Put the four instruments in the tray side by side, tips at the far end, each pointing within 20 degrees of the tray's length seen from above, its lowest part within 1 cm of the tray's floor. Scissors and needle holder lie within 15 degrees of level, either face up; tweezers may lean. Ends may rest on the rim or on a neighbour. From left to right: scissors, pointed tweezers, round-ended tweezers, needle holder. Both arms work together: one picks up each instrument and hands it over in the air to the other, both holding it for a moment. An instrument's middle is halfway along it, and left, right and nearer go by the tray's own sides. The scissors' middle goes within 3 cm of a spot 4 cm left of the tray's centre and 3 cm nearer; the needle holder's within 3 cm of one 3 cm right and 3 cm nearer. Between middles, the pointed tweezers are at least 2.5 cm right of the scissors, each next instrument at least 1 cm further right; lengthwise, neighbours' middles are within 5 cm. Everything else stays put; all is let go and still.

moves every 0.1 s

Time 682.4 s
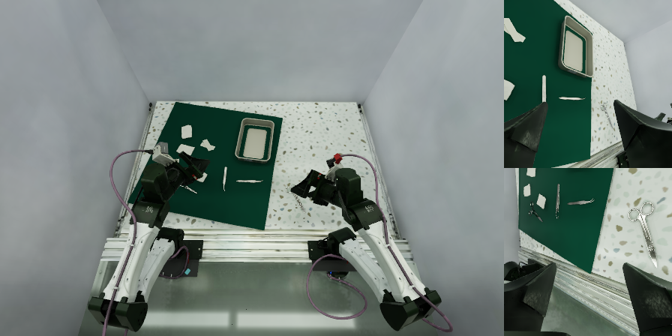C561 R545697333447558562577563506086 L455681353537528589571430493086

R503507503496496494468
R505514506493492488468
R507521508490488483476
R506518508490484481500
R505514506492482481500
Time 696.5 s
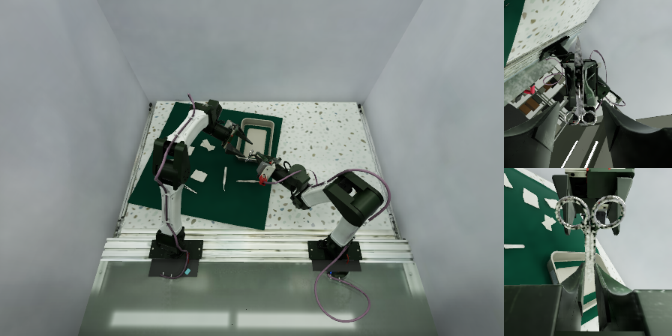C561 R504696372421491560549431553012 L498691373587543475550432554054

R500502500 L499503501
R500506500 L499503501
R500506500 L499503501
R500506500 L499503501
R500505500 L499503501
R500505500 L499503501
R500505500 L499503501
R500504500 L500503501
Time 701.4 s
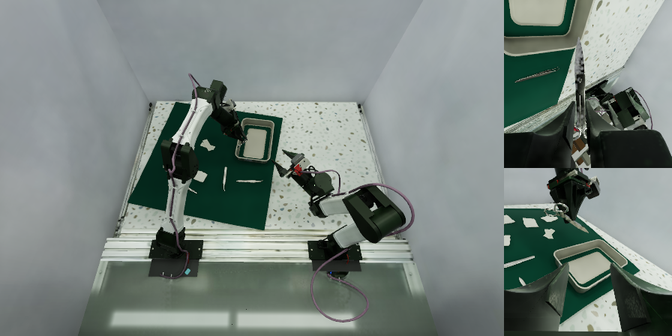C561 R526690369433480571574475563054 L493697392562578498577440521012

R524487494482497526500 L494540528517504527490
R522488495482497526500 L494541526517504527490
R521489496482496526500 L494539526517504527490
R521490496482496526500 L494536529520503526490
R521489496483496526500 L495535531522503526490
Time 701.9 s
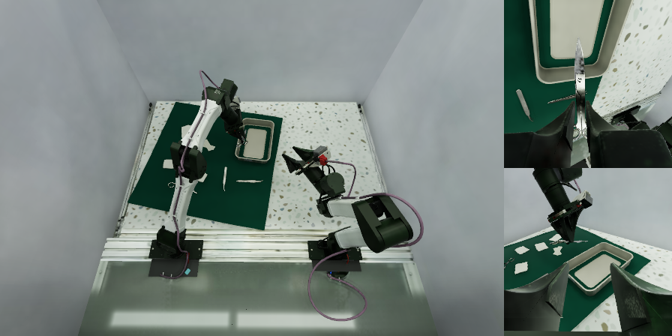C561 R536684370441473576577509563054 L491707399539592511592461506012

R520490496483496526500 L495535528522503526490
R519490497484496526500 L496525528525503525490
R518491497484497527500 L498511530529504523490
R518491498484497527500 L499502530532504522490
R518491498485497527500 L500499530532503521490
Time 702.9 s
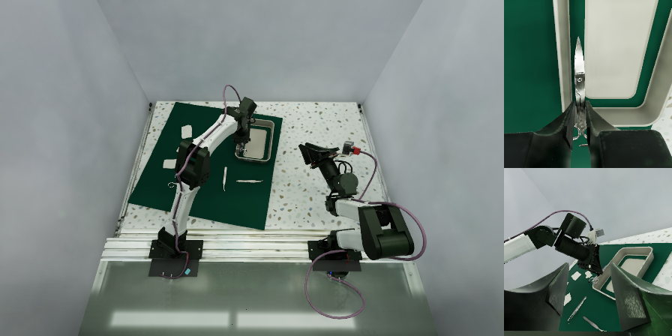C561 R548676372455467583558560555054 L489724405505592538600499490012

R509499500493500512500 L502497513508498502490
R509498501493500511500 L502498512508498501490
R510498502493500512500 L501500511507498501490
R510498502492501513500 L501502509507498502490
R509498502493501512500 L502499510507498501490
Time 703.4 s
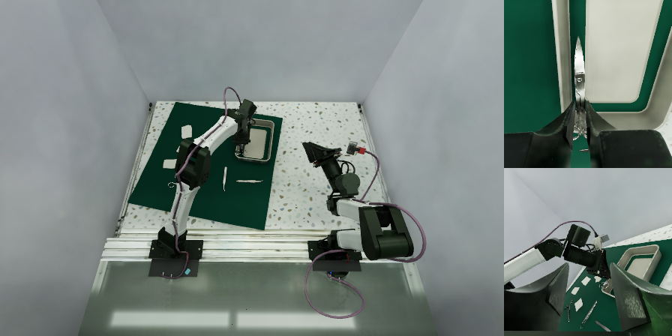C561 R551674372460466585549570552054 L489727405504592539600499490012

R507499502494501509500 L502496511507498501490
R506501502495501506500 L502493511507498501490
R504503502496501503500 L502491511507498501490
R503503501496501502500 L502491511507498501490
R503503501497501502500 L502491511507498501490
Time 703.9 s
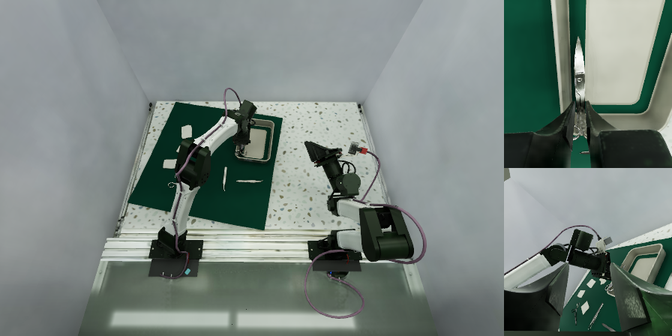C561 R552673372462466586546574550054 L489728405504592539600499490012

R503503501497501501500 L502491511507498501490
R502503501 L502492509506498501490
R501504501 L502493507505499501490
R501502500 L503494504503499500490
L503494502
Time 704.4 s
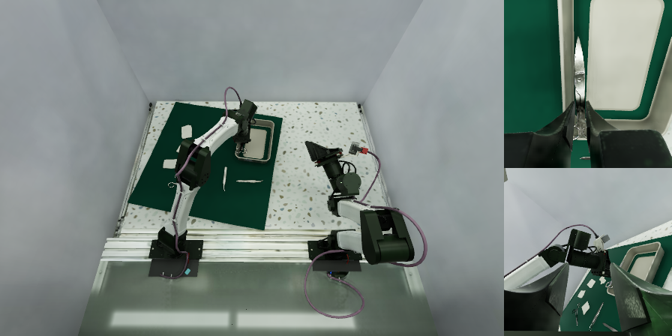C561 R553674372463468587546575548054 L489727407502590544600502492012

L503496501
L502497501
L501497501
L501497501
L501498501
L501498500
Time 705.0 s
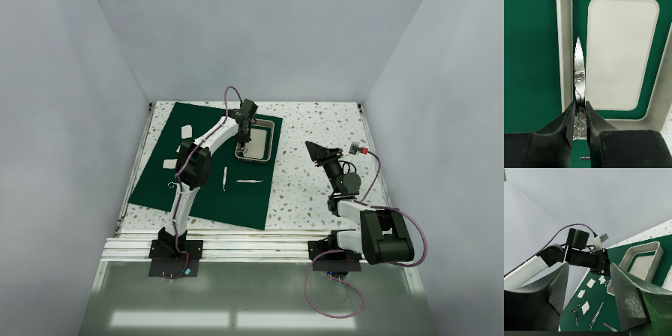C561 R553674373463468587546575547054 L490726408503589545600501492012

hold
hold
hold
hold
hold
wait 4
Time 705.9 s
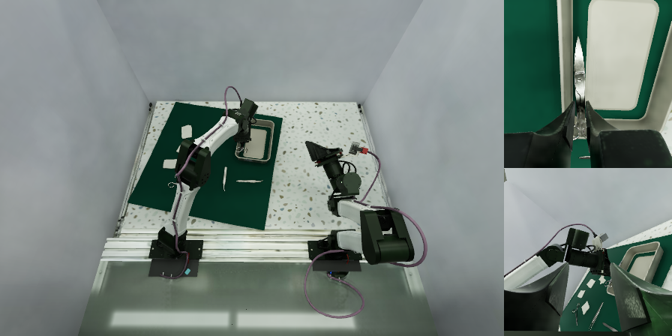C561 R553674373463468587546575547054 L490725408502589545600501492012

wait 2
L505506503
L509511506
L509516506
L507526503
L503540499496500502490
L501544499496500503490
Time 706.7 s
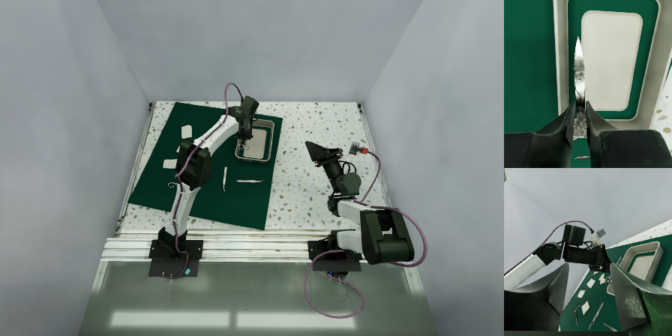C561 R553674372463468587546575547054 L492722410505587549600499492012

L500546498496500503490
L499548496495500503490
L498548496495500503490
L499545497495500503490
L499544497495500503490
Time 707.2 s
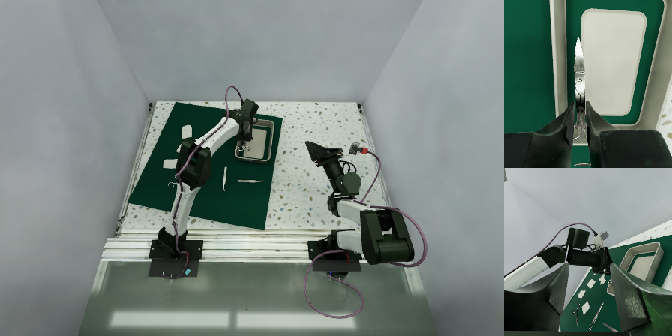C561 R553674372463468587546575547054 L492725410505587549600499492012

L499544497495500503490
L498544496495500503490
L498543495495500504490
L497542495494500504514
L497539495495500504507
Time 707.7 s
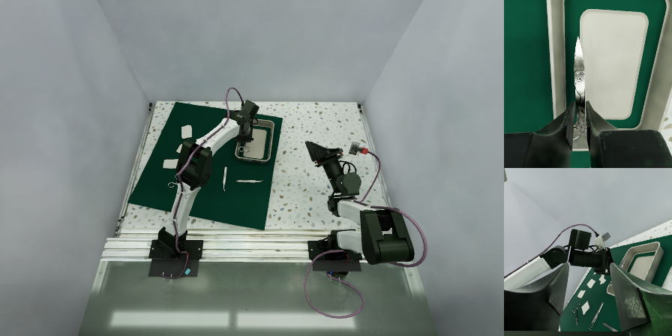C561 R553674372463468587546575548054 L492727411505587549600498492017

L497538495495500503506
L498537495495500503500
L497537494494500504500
L497534494494500504500
L497525495496500503500
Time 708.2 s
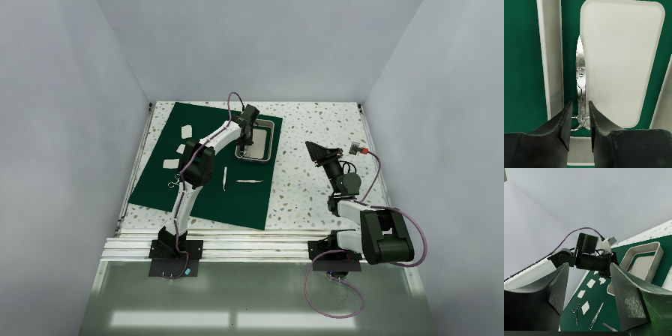C561 R553674372463468587546575548054 L492735410503589545600500492019

L498511496
hold
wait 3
L499490499
L499479499
L500467496498508503500
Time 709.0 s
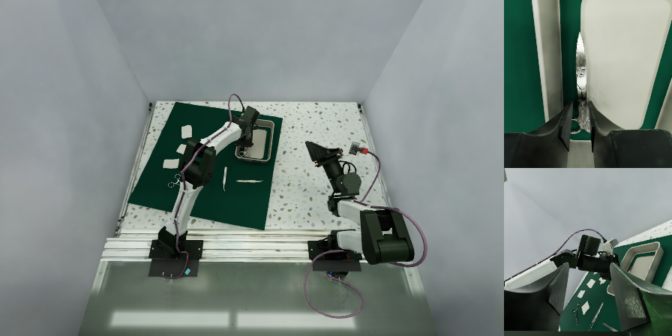C561 R553674372463468587546575548054 L492736409503590544600501492019

L501455493496516505500
L504447488495523506500
L504451479494528507500
L502464465491530509500
L501471455489532510500
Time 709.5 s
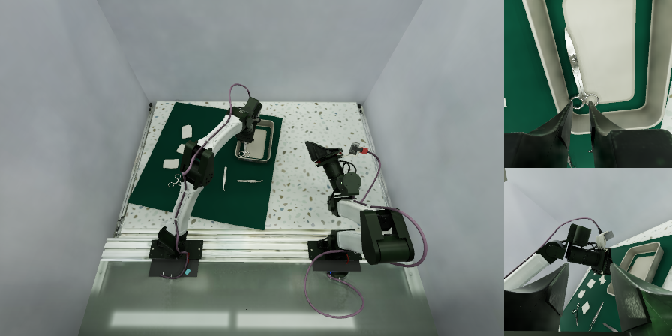C561 R553674372463468587546575548054 L494725405506592539595507470019

L503468453491532509534
L504462454493532507535
L504459455495532505526
L503461454495532505500
L502468455494531505500
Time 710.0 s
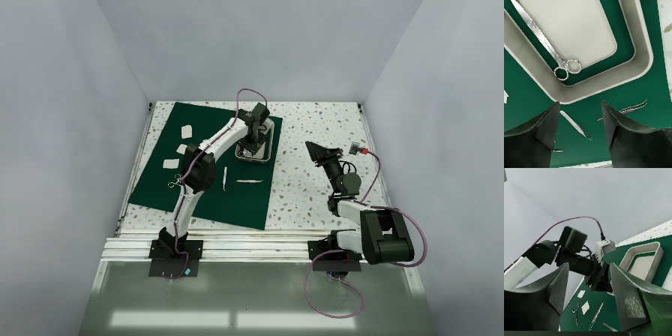C561 R553674372463468587546575548054 L496720390507596526578511438053

L501475455494531505500
L501481456493531506500
L500483456493531506500
L501483461494531505500
L500485462494531504500
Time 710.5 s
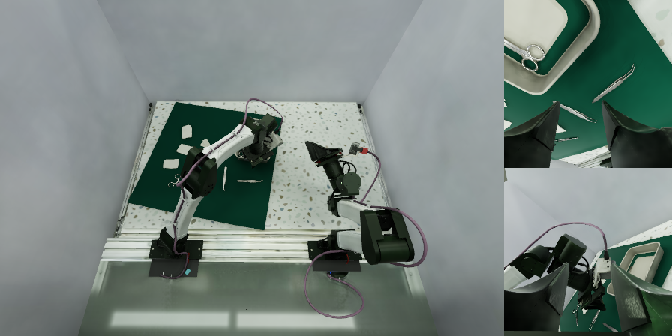C561 R553674372463468587546575548054 L499722376505599515552510415053

L499486465493531504500
L499488468493531504500
L499491471493531504500
L498495472493531505500
L497498477492531505500
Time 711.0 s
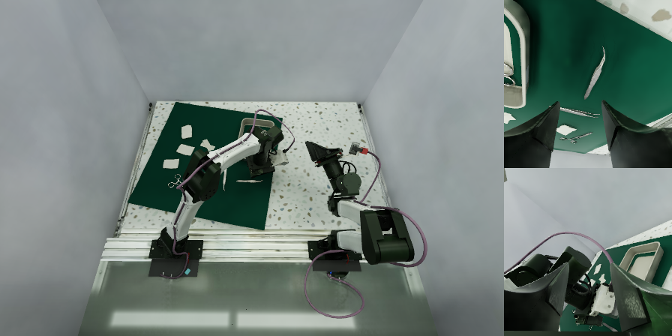C561 R553674372463468587546575548054 L500726367501600506520506402053

L497498482493530504500
L496496487493523503500
L494500490494516502500
L495502492495510501500
L495504492495506501500
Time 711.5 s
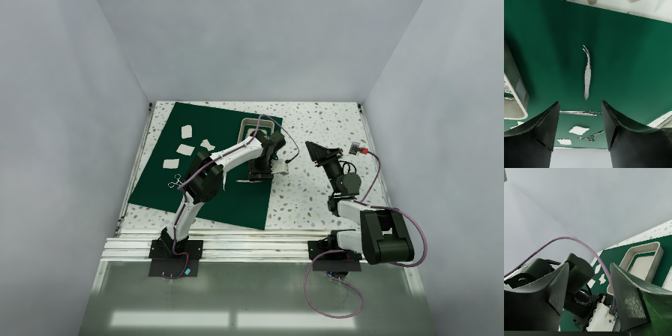C561 R553674372463468587546575548054 L499728364498600503500503400053

L497502493496504500500
L499501495497504499500
L499503495497503499500
L499504495497503499500
L500503495497503499500
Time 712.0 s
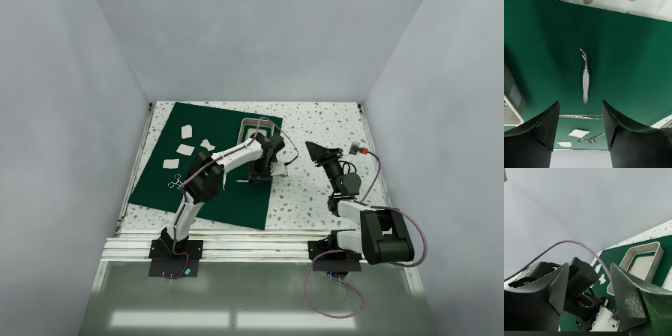C561 R553674372463468587546575548054 L499730364498600503499503400053

L500501496497503499500
L500499496497503499500
L500498495497503500500
L499498494496503500500
L498497494496503500500
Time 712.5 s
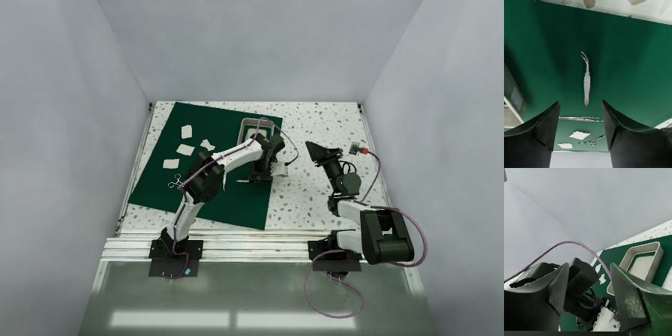C561 R553674372463468587546575548054 L499731364498600503499503400053

L498498494496503500500
L498497494496502500500
L497497495497501501500
L497497496
L498497498
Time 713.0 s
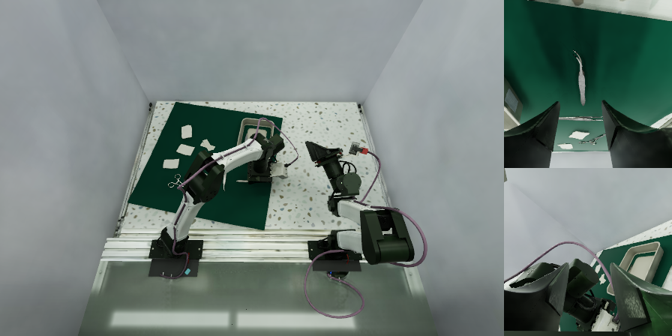C561 R553674372463468587546575548054 L499731363498600500497500400053

L500498500
L501498502
L502498503
L502498503
L502498503
L502498503
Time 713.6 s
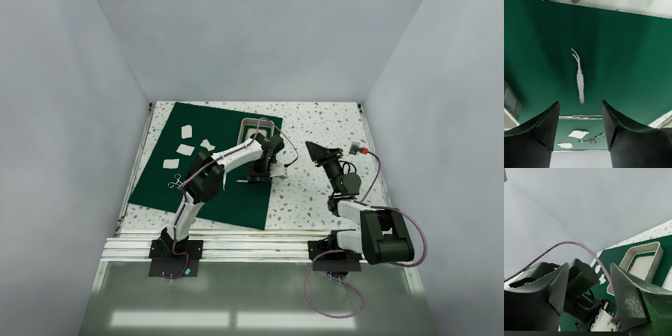C561 R553674372463468587546575548054 L499731362498600499496499400053

L502499502
hold
hold
hold
hold
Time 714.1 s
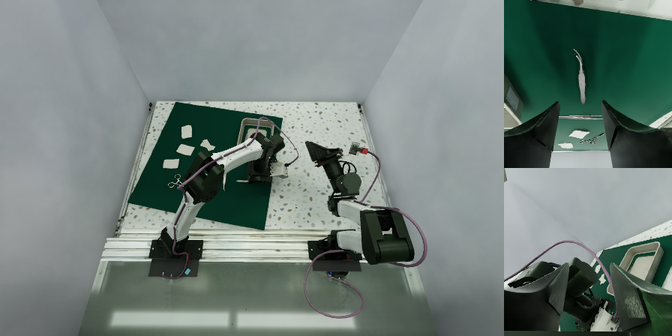C561 R553674372463468587546575548054 L499730363498600500496500400053

L504510499500501500478
L509518498500502500478
L509523498500502500484
L507525498
L504521499501501499494
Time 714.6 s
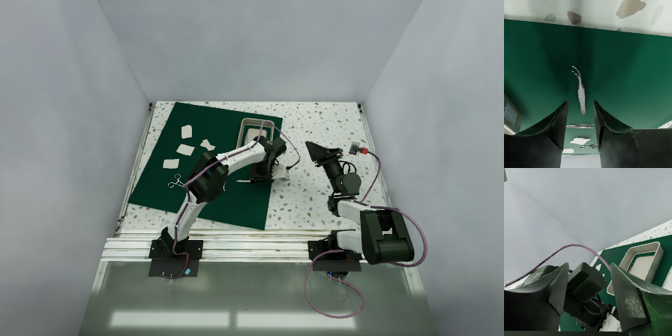C561 R553674372463468587546575548054 L501735363498600499495499400031

L501518499501500499494
L499515498500500500495
L499513498
L498511497
L497511496
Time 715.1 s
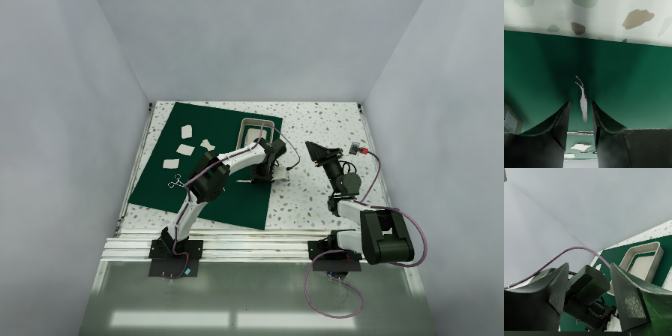C561 R553674372463468587546575548054 L502738363499600500495500400027

L497510496
L497509496
L497509496499500501473
L497508496499500501473
L497507496499500501483
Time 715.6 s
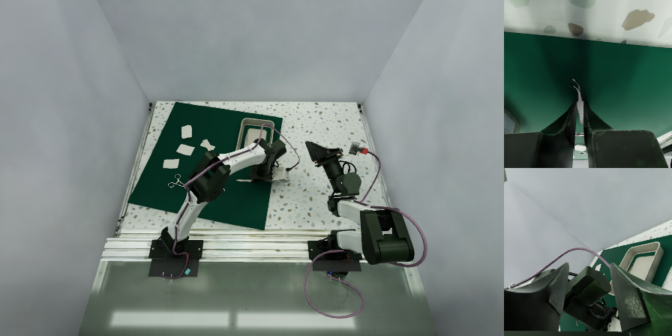C561 R553674372463468587546575548054 L502739363499600500495500400008

L497506497500500501492
L497506496499500501492
L497506496499500501492
R494500497498497503500 L497495496
R488500494496494506500 L497485496
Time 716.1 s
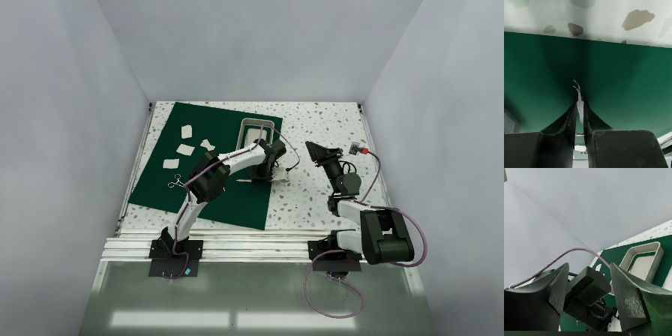C561 R553674372463467587545576548054 L502739363499600500495500400008

R482500490494492509500 L498474496497495496492
R479501488492491510500 L500464497495489490492
R479504488490491511500 L503454498494484484492
R481505490489492511500 L506443501494480480492
R482508492488492511500 L508434503495477478492
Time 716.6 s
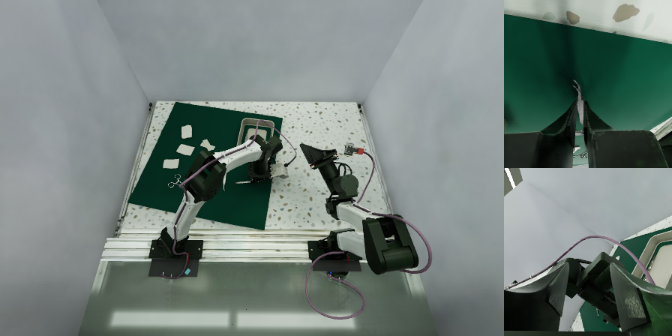C561 R545671367456467584530582548054 L501734361507599492506492401008

R482509492488492511500 L509432502494477477492
R482509492488492511500 L511434499493478477492
R482507491489493511500 L510436497492478477492
R482505491489493511500 L509437497491479478492
R483504491489493511500 L509436498490479478492
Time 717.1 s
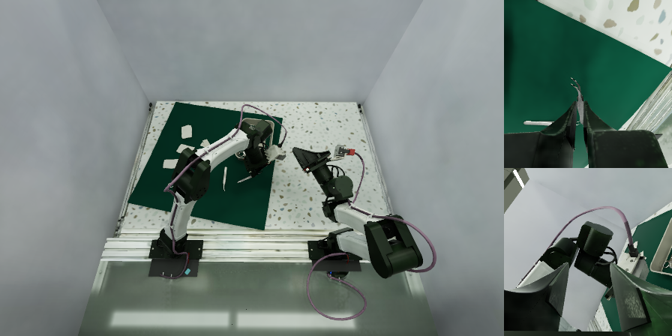C561 R538672363450470581515590542054 L503720360529595487528479406008

R483504491489493511500 L509435498490479478492
R483505491489493511500 L509435498490480478492
R482506491489492510500 L508435496489480478492
R482506491489492510500 L508434496489481477492
R482506492489493510500 L507435497489481477492
